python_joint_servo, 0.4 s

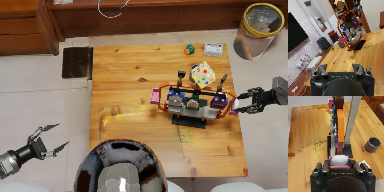R joints -19 13 -31 80 31 1 -70, 441 -391 205, 17 59 -79, 97 -22 5, 47. L joints 82 19 28 -116 -12 -47 -31, 307 260 244, 60 -74 -31, -77 -43 -48, 72. Camera -64 -32 1318, 44 0 -90, 0 -100 0
right.servo_j([-0.325, 0.220, -0.547, 1.397, 0.547, 0.016, -1.216])
right.gripper.move(0.047)
left.servo_j([1.439, 0.328, 0.492, -2.029, -0.203, -0.813, -0.542])
left.gripper.move(0.072)

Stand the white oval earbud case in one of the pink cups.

right.servo_j([-0.325, 0.220, -0.547, 1.397, 0.547, 0.017, -1.215])
right.gripper.move(0.065)
left.gripper.move(0.073)
